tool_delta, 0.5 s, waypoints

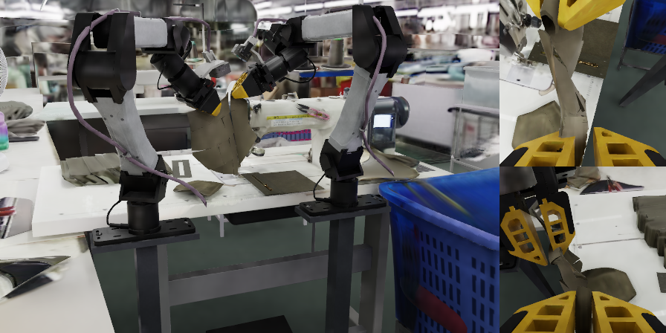R -32 153 1237, -84 50 -22, -25 1 97, 9. L -86 188 1184, 56 71 42, 58 3 -82, 9. Camera 418, 0 27 96, 100 0 0

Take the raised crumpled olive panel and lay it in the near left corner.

R504487495505538506491 L516489474512468515491
